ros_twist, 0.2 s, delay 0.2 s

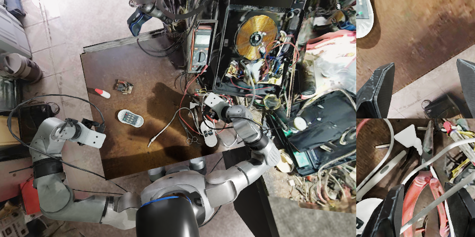R 255 -214 58, 36 33 -87, 65 -76 -2, 36. L 272 241 102, -12 -13 -98, -80 60 2, 54. Camera 199 -59 705, 8 -3 -100, -26 -96 1

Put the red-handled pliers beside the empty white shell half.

right_twist: {linear: {x: -0.002, y: 0.003, z: 0.000}, angular: {x: 0.00, y: 0.00, z: 0.00}}
right_gripper: {position: 0.036}
left_twist: {linear: {x: 0.000, y: 0.000, z: 0.000}, angular: {x: 0.00, y: 0.00, z: 0.00}}
left_gripper: {position: 0.054}
